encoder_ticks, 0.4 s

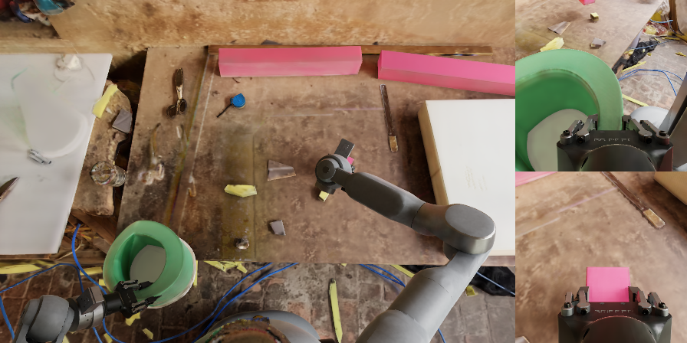R joints 8 43 -70 90 135 2 67, 596 -330 71, 44 -31 -84, -58 -82 0, 56. L joints 152 -41 -94 -134 -31 17 59, 207 263 180, 26 -61 -75, -90 -43 3, 33. Camera 62 -24 1277, 40 -1 -92, -7 -100 -2
2140,2538,1254,3069,3581,2075,2814,56,3777,1585,978,527,1691,2242,2719,33

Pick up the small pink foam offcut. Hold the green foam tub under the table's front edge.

2146,2539,1247,3070,3582,2075,2810,15,3772,1563,986,515,1730,2219,2737,0
